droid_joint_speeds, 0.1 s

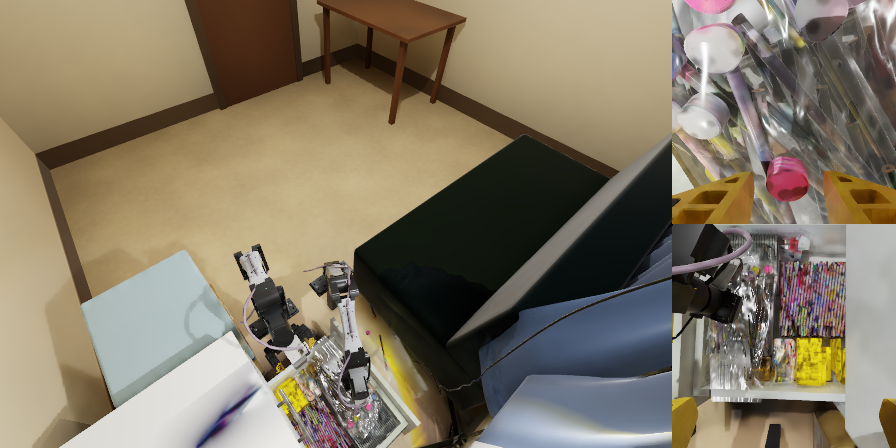R joints -12 77 98 -83 -6 -11, 281 -200 627, 48 1 -88, 2 -100 0, 94. L joints -28 134 96 -45 -1 -7, 412 -51 285, 12 -4 -99, -35 -94 -1, 35. Camera 586 -286 1636, -49 39 -78, 63 78 0

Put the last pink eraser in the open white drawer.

[0.00, 0.00, 0.00, 0.00, 0.00, 0.00, 0.00, 0.01, -0.09, 0.06, -0.12, 0.00, 0.01, 0.62]
